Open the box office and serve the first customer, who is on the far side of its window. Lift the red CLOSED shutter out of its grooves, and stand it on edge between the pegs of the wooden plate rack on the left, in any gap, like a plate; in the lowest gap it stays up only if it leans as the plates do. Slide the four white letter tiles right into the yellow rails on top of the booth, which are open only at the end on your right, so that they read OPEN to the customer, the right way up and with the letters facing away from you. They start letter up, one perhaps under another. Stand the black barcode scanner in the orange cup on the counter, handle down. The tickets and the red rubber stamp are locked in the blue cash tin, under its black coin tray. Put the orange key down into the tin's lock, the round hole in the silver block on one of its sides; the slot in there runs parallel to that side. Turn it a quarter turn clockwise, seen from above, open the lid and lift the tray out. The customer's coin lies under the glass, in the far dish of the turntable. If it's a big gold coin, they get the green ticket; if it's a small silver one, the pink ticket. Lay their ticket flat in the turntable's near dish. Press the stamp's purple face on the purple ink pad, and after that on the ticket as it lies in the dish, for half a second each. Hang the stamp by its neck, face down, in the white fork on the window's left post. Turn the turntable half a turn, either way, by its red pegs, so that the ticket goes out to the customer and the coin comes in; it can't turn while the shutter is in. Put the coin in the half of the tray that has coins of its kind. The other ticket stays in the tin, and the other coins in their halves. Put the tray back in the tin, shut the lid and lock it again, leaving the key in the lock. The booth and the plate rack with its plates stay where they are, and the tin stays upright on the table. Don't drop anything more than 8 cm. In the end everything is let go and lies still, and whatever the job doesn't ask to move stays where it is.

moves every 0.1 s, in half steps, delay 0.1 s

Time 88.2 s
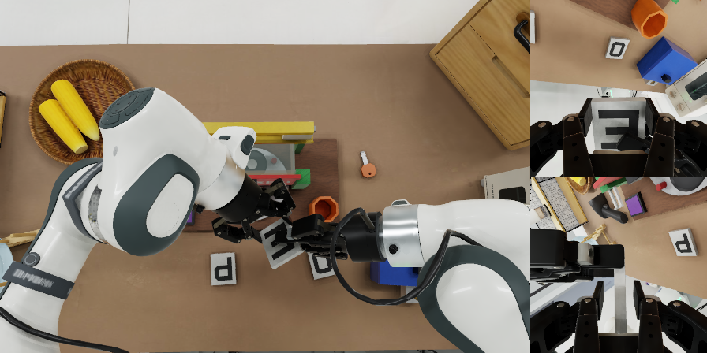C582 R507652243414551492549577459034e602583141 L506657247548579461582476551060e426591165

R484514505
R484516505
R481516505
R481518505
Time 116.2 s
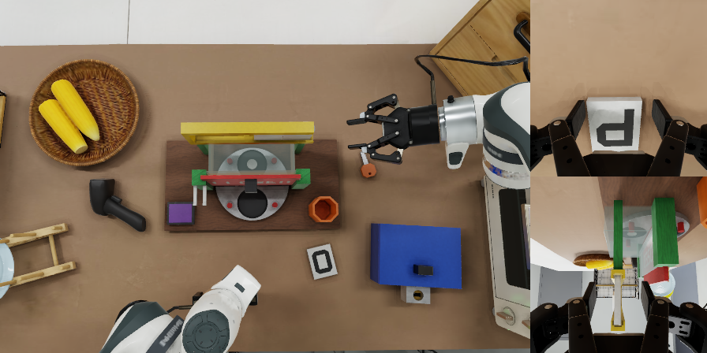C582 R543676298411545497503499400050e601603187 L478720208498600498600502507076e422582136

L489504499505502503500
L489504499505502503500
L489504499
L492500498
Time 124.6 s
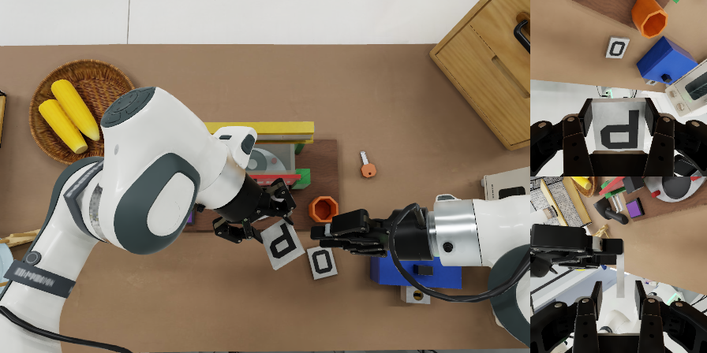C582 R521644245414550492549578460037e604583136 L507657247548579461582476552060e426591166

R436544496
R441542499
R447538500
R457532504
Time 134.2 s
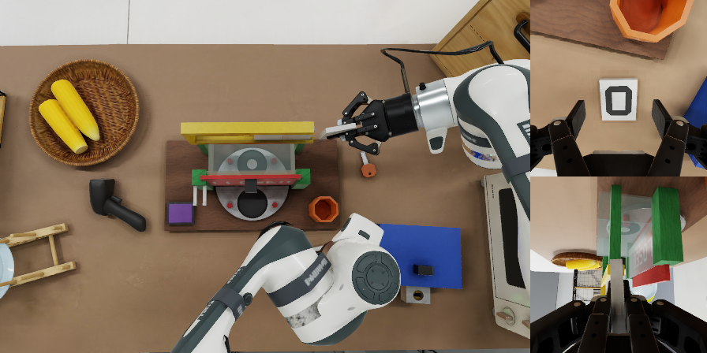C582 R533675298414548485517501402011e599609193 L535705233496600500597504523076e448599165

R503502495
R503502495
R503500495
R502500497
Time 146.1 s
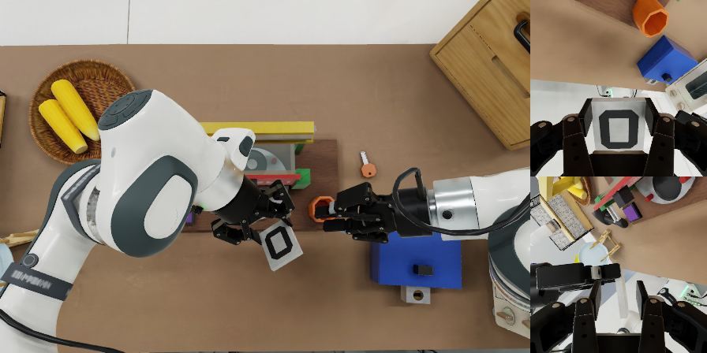C582 R524647252412547491545572447040e602584144 L506657247548578461582475552060e425591165

R495490476519494495494
R496492479516496495500
R496492482516496495500
R497494485516498495500
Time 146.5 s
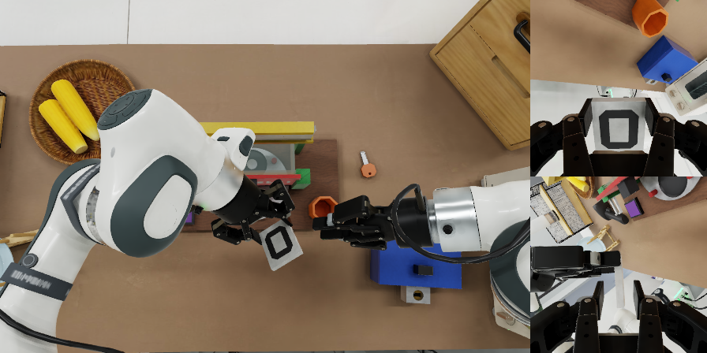C582 R522645249413548491546575453034e603583140 L506657247548578461582475552060e425591165

R499494486516498495500
R497494485515498494500
R500496488512500495500
R501498494509500496500
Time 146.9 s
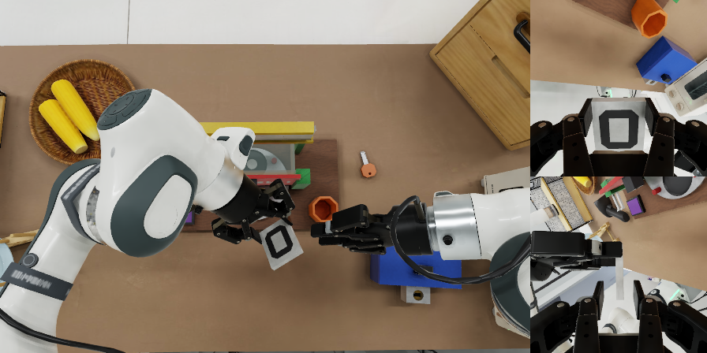C582 R521644246413548491548578459034e603583138 L506657247548578461582475552060e425591165

R503502499507502495500
R503504502506502497500
R503504504505502496500
R503504504505502496500
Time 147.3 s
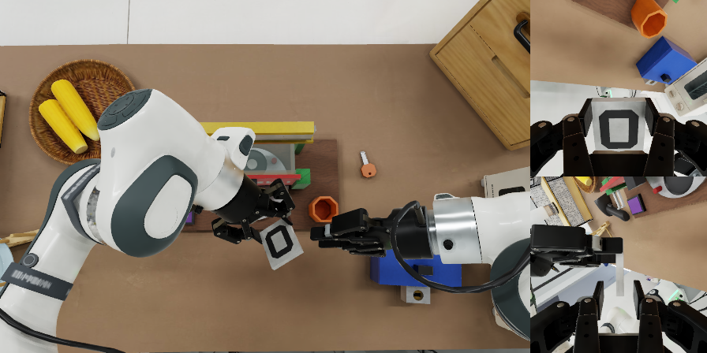C582 R522644245413549491548578460034e603583136 L506657247548578461582475552060e425591165

R502502501505502496500
hold
hold
hold
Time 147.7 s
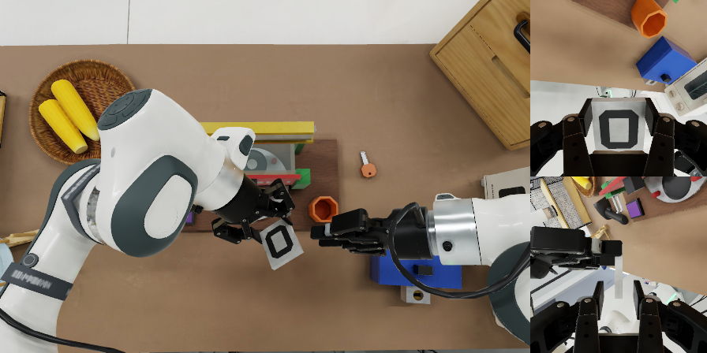C582 R522644246414550493549578461034e603583136 L506657247548578461582475552060e425591165

hold
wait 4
R484510500
R469520499
R446532498
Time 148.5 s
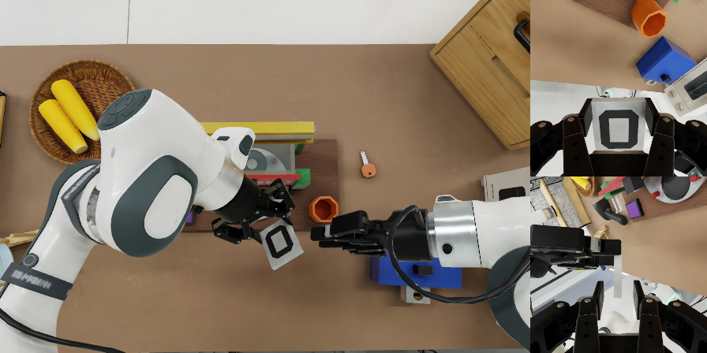C582 R521644245414551493549578461034e603583135 L506657247548578461582475552060e425591165

R433538497
R438532500
R443528503499500506500
R453522506501500507500
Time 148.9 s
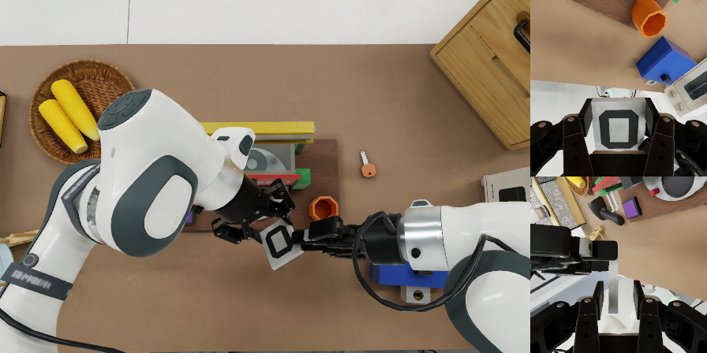C582 R513650243415553493551577462034e602583137 L506657247548578461582475552060e425591165

R457518508501502507500
R461516508499502506500
R470510509499502506500
R475508509499500506500
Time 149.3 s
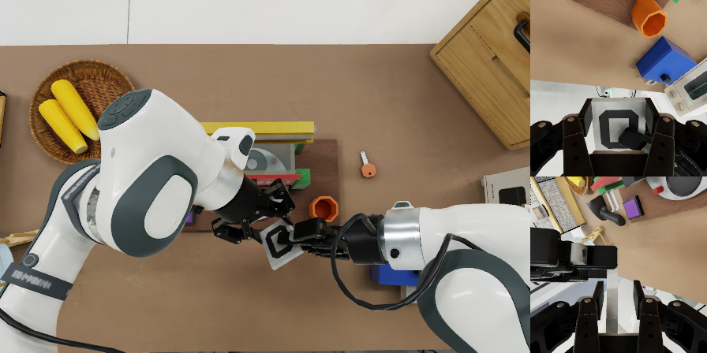C582 R508653243415552493551577462034e600583139 L506657247548578461582475552060e425591165

R477506508499500506500
R475506509499502506500
R472506510499502506500
R470506509499502506500
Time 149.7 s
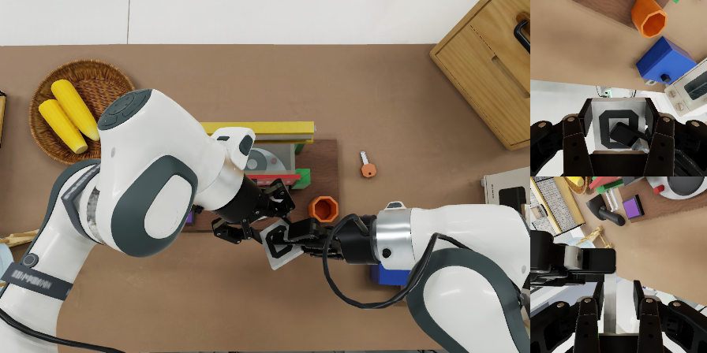C582 R506655243415552493551577462034e600583140 L506657247548578461582475552060e425591165

R476504507499500506500
R482500508499500506500
R487498511499502506500
R489496512499502506500
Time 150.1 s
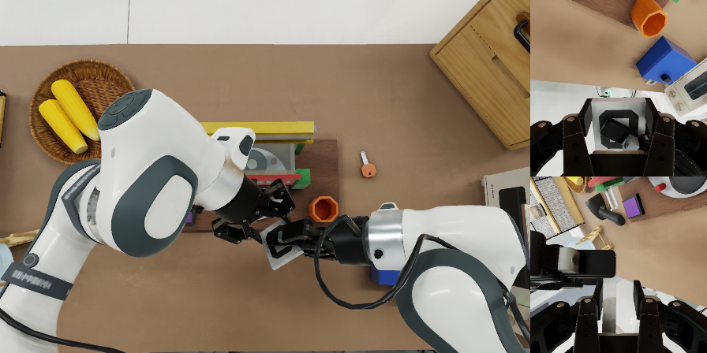C582 R504656242415552493551577462034e599584140 L506657247548578461582475552060e425591165

R489496512499502506500
R491496509
R492498507
R494496506
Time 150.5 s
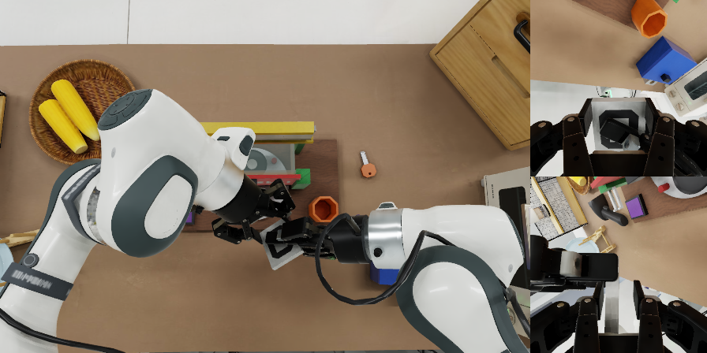C582 R503656243414550493549578461034e599584141 L506657247548578461582475552060e425591165

R495496504
R498498503
hold
hold
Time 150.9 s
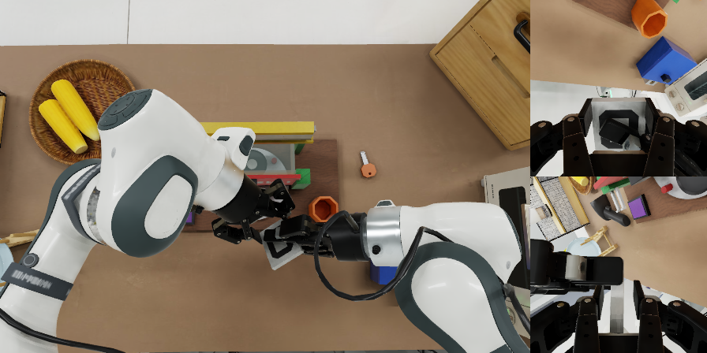C582 R503655244414550493548579461034e599584142 L506657247548579461582475552060e425591165

R501500498500500500466
R501500498500500500466
R501500498500500500466
R501500498500500500482
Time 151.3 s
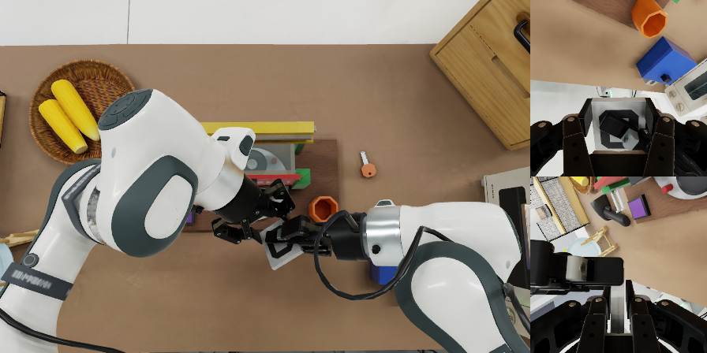C582 R503655244413550493548579461010e599584142 L506657247548579461582475552060e425591165

R501500498500500500489
R501500498500500500489
R501500498500500500489
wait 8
L498500499500500500517
L500500500500500500517
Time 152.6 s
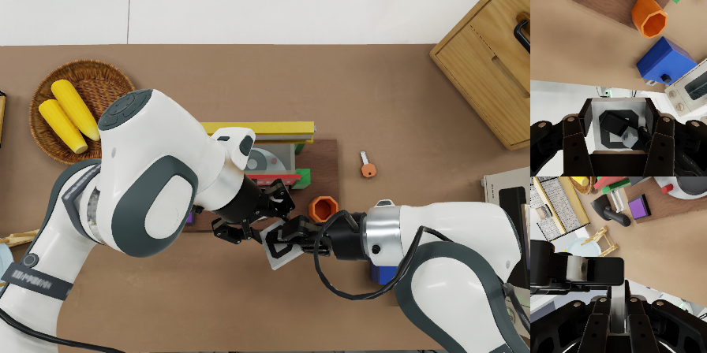C582 R503655244413550493548579461010e599584142 L506657247548579461582475552060e425591165

L500500500500500500517
L498500499500500500512
hold
hold
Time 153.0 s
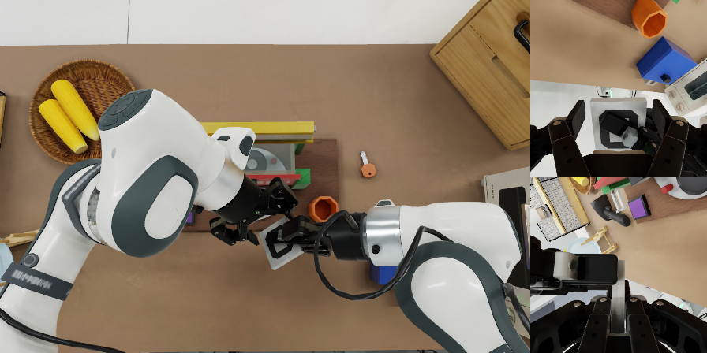C582 R503655244414550493548579461010e599584142 L506657247548579461582475552076e425591165

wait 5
L489480508
L477462517
R515506518489504499490 L464442528503502502500
R530514537480508498490 L453428536504504505500
R545522559468514496490 L455442537513510510500
R556528577459516496490 L461464533519514515500
